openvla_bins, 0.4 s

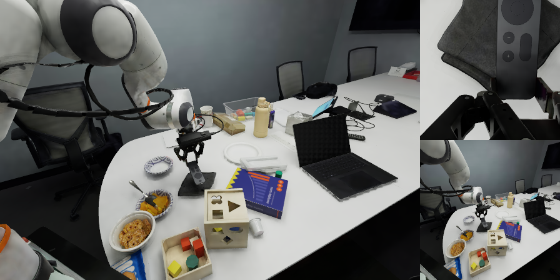R -85 106 875, 9 89 45, -92 25 -30, 46. Camera 646, -5 -86 -51

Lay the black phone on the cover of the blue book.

165 128 120 124 136 131 16
